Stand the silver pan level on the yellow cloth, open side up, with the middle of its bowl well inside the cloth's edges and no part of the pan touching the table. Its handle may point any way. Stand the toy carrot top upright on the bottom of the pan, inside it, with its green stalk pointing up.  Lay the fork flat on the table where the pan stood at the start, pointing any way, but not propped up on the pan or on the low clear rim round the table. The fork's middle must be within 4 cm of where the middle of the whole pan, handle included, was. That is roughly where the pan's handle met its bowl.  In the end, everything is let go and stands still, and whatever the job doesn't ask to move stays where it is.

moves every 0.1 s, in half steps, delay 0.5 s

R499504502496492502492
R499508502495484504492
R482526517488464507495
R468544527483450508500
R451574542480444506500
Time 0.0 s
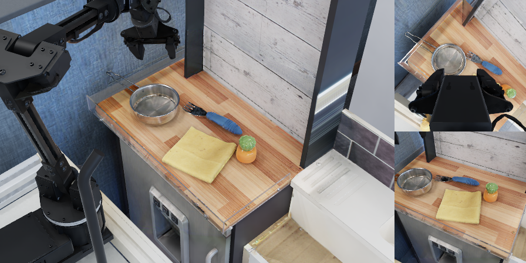C546 R482661457518593531402515514049

R438594558481440504500
R441594554480446501500
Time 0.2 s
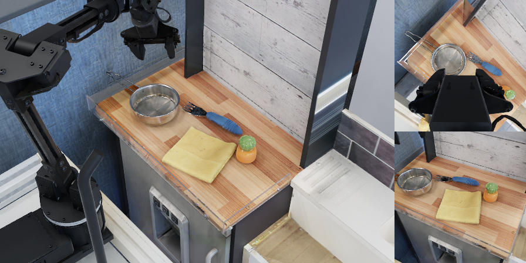C546 R481661457517593532402515510044

R453582546483454501500
R469554525487466498500
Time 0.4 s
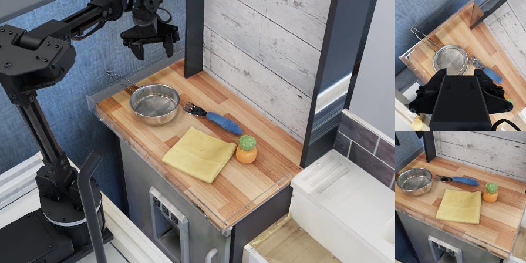C546 R480664460512594531401514495042

R481534511491480499500
R490512505497490501500
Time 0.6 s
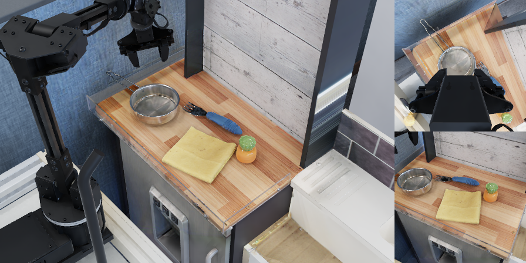C546 R476671464505597524404511474042

R496504502
hold
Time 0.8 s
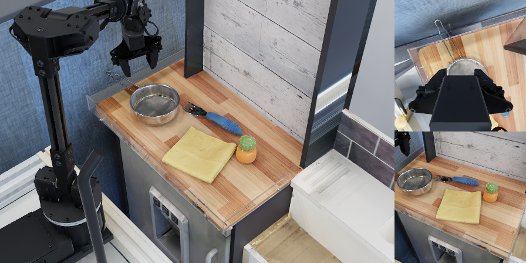C546 R470680470500599517411508456042

hold
hold
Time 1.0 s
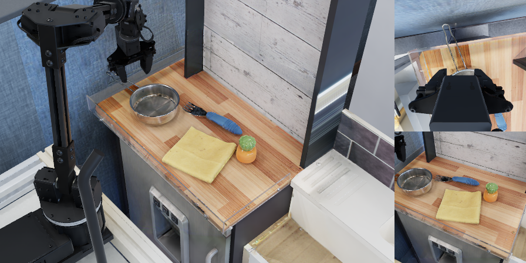C546 R467685472498599513415505447042

R498502499498492499500
R497504501495484497500
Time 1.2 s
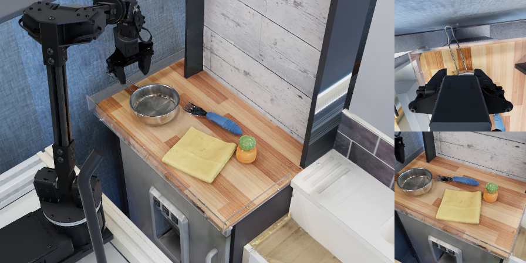C546 R467686473498599512417505445042

R492518505491470496500
R492532509487458494500
R492538509487468494500
R491536506491478496500
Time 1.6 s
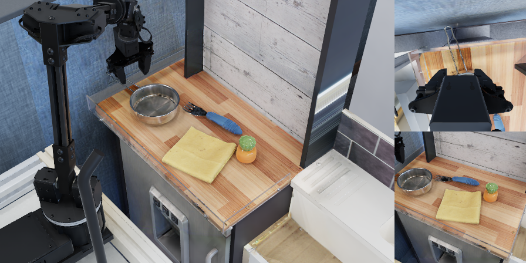C546 R467686473498599512417505444042

R494530498494488498500
R495528492
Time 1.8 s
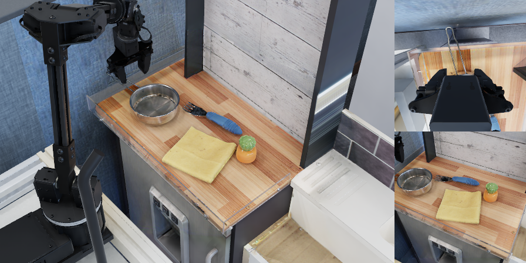C546 R467687474498599512422506438042

R498522492
R499516497
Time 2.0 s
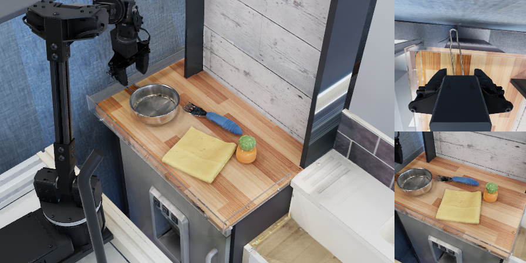C546 R466690476499600509431506428042

R499516494497500501492
R499516494497500501492
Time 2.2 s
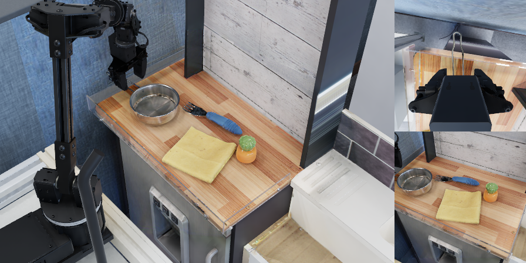C546 R465694476499600505436504424042

R501510496498498499484
R498506496498500499484
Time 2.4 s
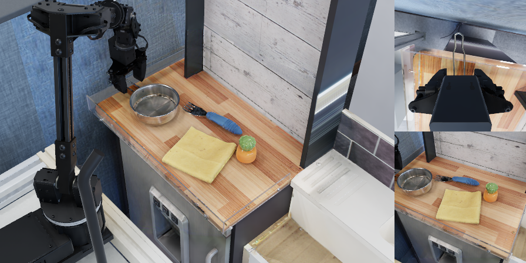C546 R464695476499600505436503423042

R498504496500500500484
R501504496500498500486
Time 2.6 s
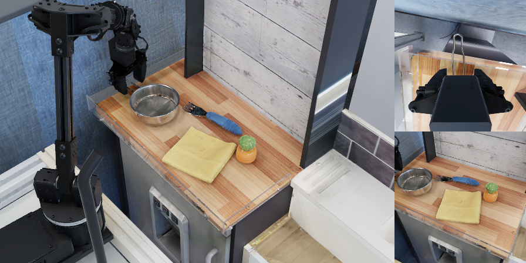C546 R464696476499600505436503423040

R501504496498500499487
R499504494498500499492
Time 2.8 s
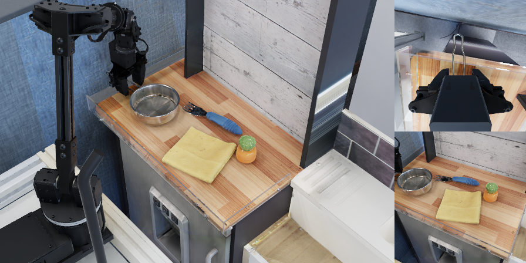C546 R464697476499600504436503423032

R501504496500500500492
R502484501501500498492
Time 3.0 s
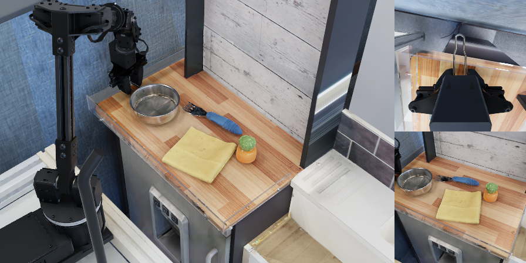C546 R464698476499600504436503423021

R502466504503500499490
R513456487500500500490
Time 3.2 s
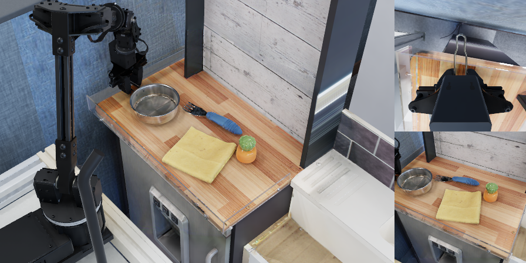C546 R464698476499600504436503423020

R524448475
R525458473
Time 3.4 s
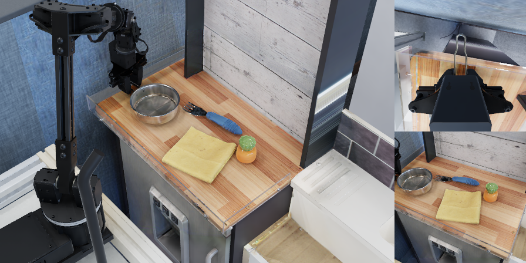C546 R464698476499600504436503423020

R524474478
R514484485
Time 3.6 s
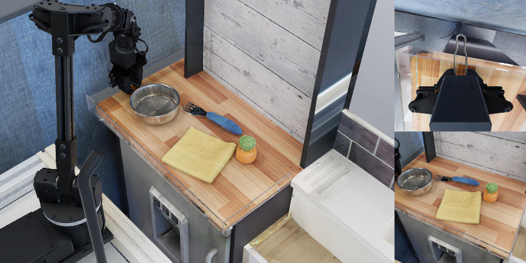C546 R464697476499600504436503423020

R507490493
R505492496
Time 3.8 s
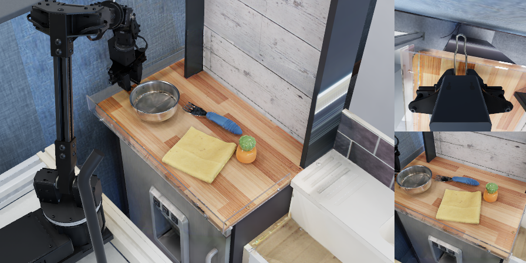C546 R465694475500600505437504422020

R505492496
R507492497
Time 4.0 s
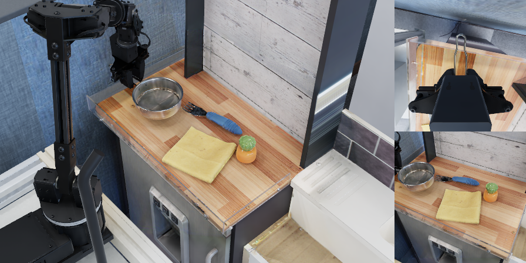C546 R467691473500600506437504422020

R507492497
R506494499
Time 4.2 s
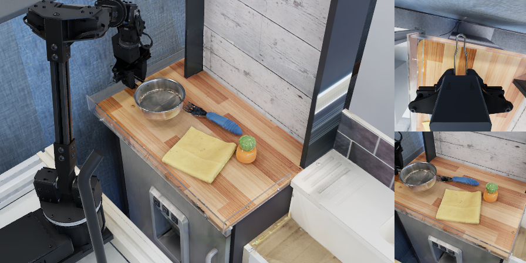C546 R467690472500600506437504422020

R503496499
hold
hold
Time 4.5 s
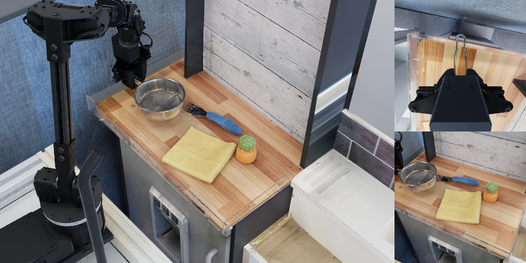C546 R467690472500600506437504422020

hold
hold
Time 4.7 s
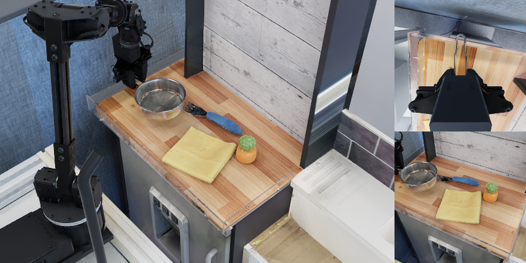C546 R468690472500600505437504423020

R508498491
R515496481
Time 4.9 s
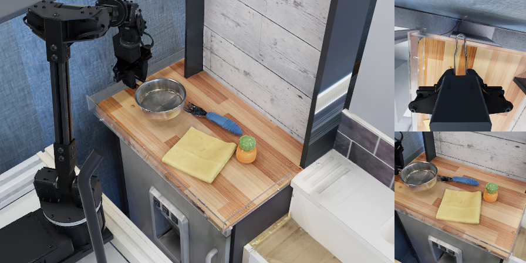C546 R468690472500600505437504423020

R534494455500504500490
R547492435
R563490419
R567492412
R558502426
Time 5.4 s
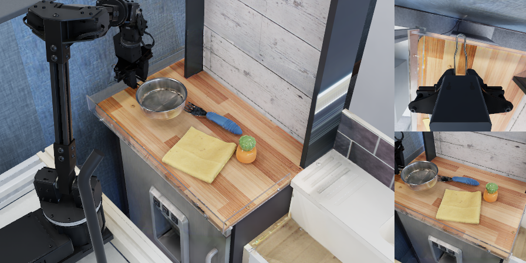C546 R469689471500600505437504422020

R547510442506504499490
R529522464503502499490
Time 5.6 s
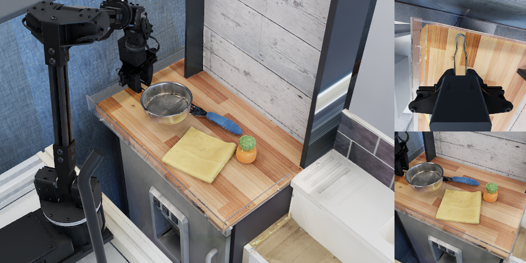C546 R472689466500600504437503422020

R515532477
R507530493
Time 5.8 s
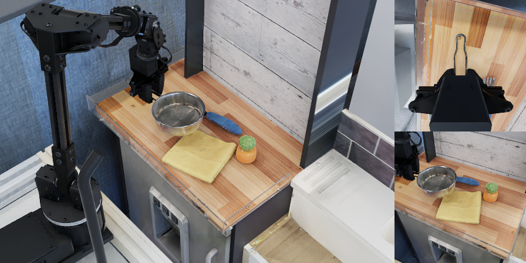C546 R479688457499600502438501422020

R502526497
R500522500
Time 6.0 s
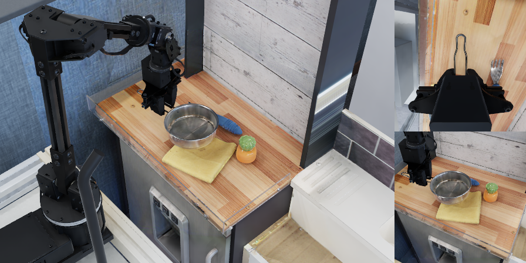C546 R484688449499600502438501422020

R499520502
R501518503
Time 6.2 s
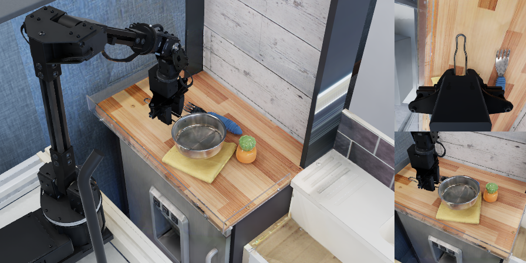C546 R487690446500600503437502422020

R499516502
R499514502502502501519
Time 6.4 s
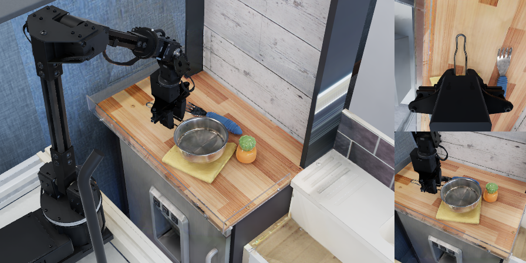C546 R488692445501600503437503422020

R499512502502502501519
R499510502502502501513
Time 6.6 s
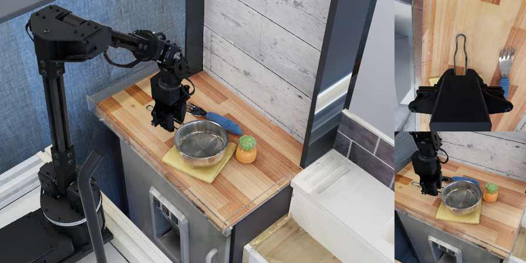C546 R488694445501600503437503422020

R497508501
R499506502
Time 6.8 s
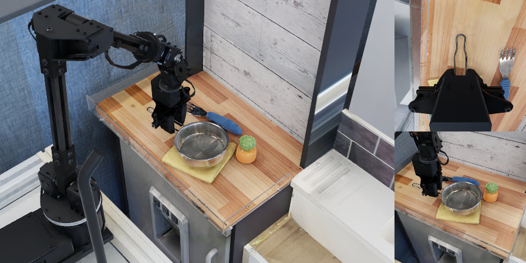C546 R488695445501600503437503422020

R499508502
R499508502
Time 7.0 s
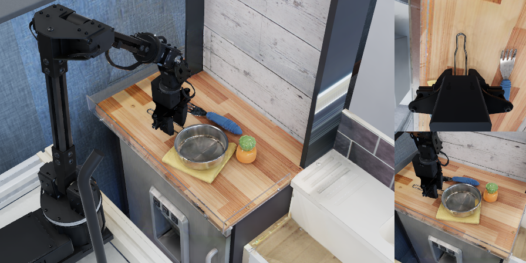C546 R488695445501600503437503422030

R499504502
hold
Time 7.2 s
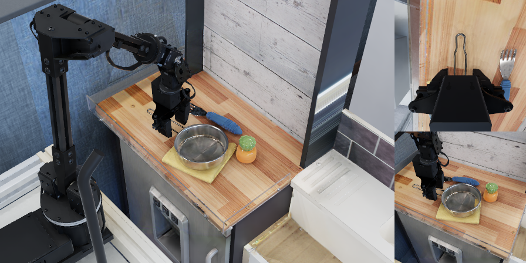C546 R488696445501600503437503422037

hold
hold
R502480504
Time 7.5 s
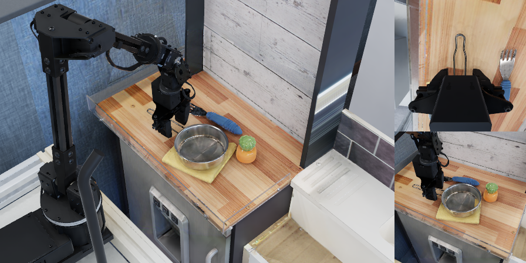C546 R488696445501600504437503422037

R506458506502500497500
R534440496
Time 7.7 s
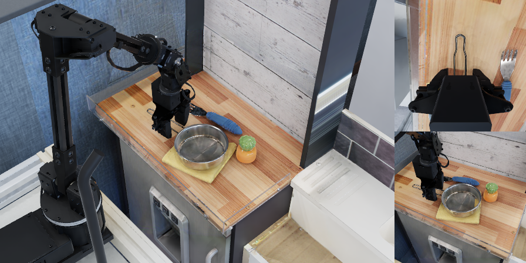C546 R488696445500600504437503423037

R559430483
R596452467501502498512
R617478457498504499512
R611492455497508501507
R591500459496506502500
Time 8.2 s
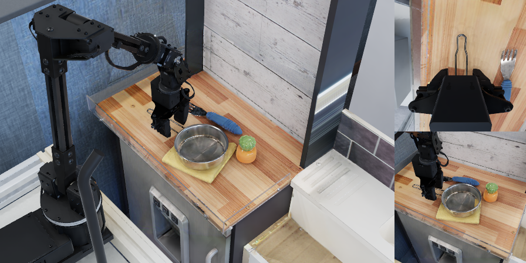C546 R488694445500600504437503422037

R562498471
R541498481
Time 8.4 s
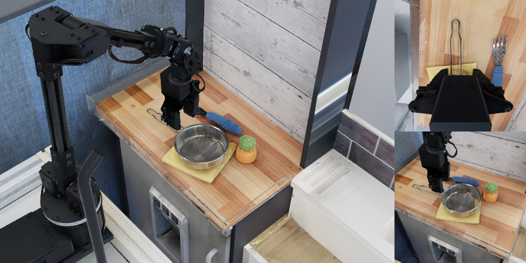C546 R495688443501600505438504422040

R519500489
R508498495
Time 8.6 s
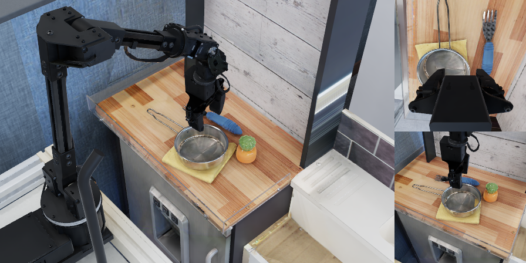C546 R506685439502600506437506423048

R502496497
R501494498
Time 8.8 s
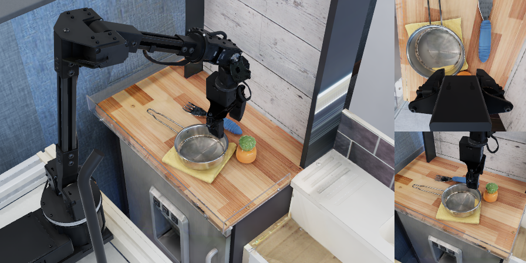C546 R514686436502600505436505424048

R501496498
R501496498
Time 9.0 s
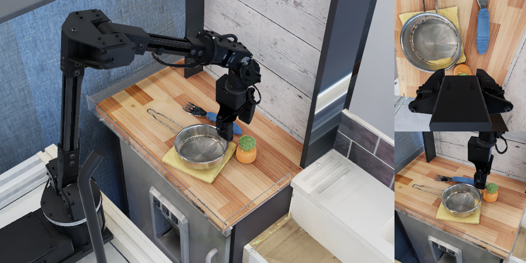C546 R517686435502600505435505424048

R503496499
hold
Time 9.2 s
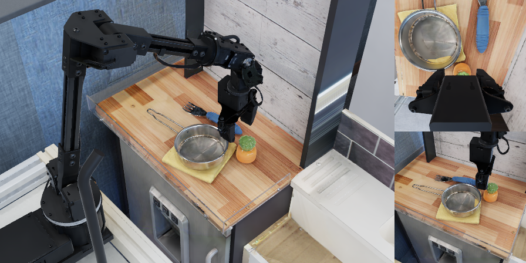C546 R518686434501600505435505424048

hold
hold
hold
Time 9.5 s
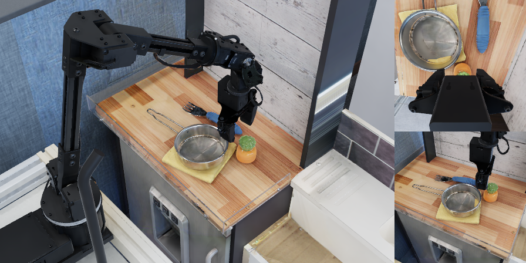C546 R518686434501600505435505424048

R512504496
R524508489
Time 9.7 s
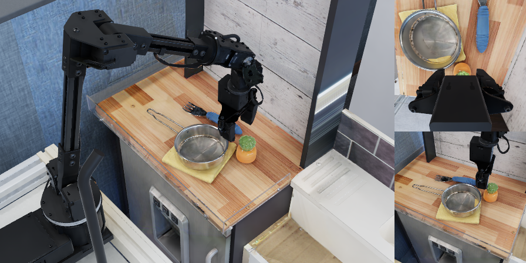C546 R518686434501600505435504424048

R527524489
R524534489
R509536494
R498532496499502502500
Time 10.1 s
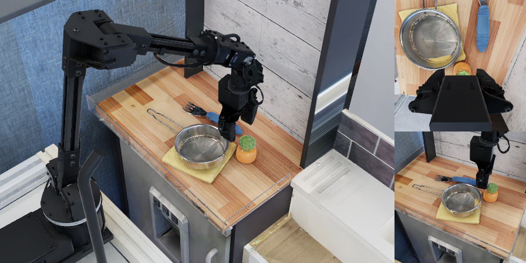C546 R518686434501600505436504424048

R497524501
R499520502
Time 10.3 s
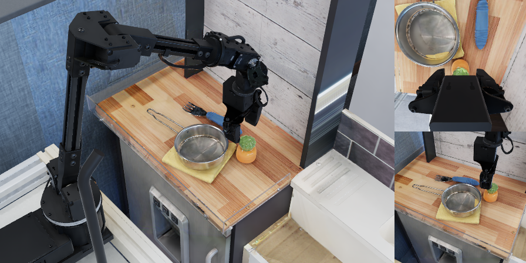C546 R521687433501600504436504423048

R499516502501500498494
R497516501503502499494
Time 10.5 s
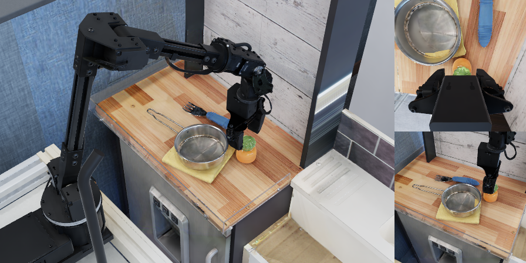C546 R522690432499600503436502423048

R497512501502500501487
R496508502500500500487
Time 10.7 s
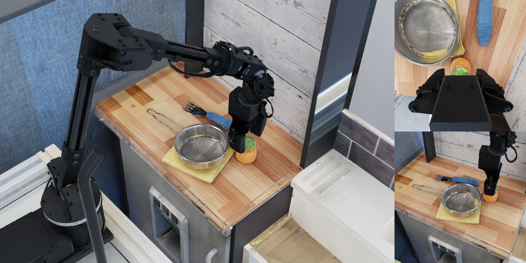C546 R522692432499600503436502424048

R499504502500502500487
R498502503503502499487
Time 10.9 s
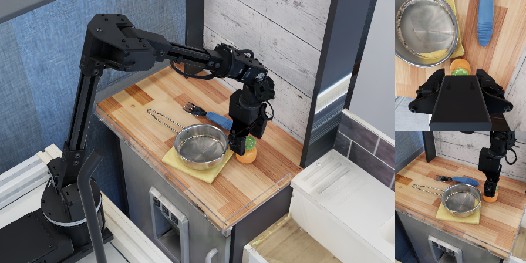C546 R523693432499600503435502424047

R499502502501500498487
R498504503501502498494
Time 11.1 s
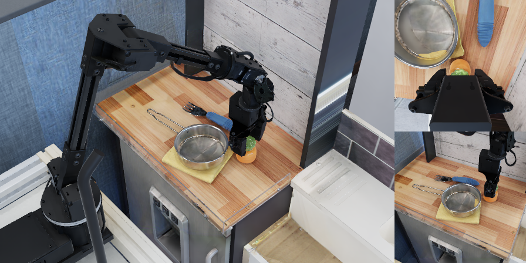C546 R523694432500600503436502424041

R499502502503500499494
R502484501501500498494
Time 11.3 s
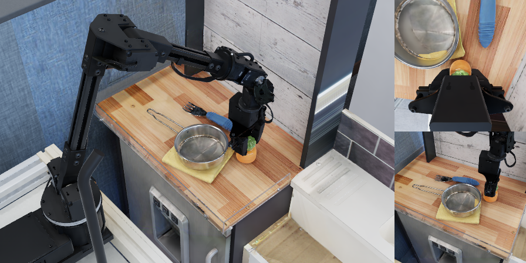C546 R523695432499600503436502423032

R506466502501502496504
R504446501
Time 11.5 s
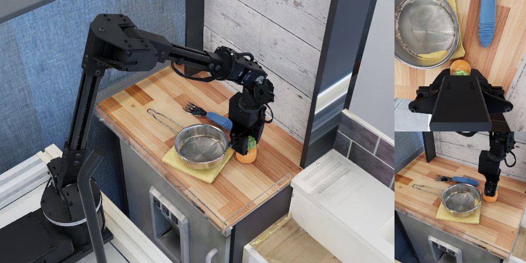C546 R523695432499600503436502423031

R504434501
R499444504
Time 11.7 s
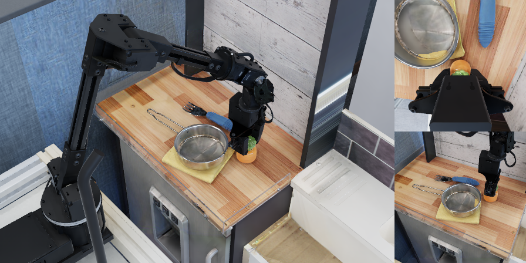C546 R523695432499600503436502423031

R498458506
R498478503
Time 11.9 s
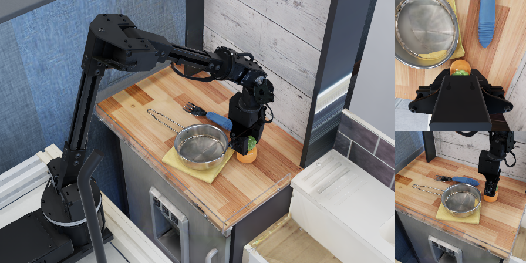C546 R523694432500600503436502423031

R501486503
R500490500
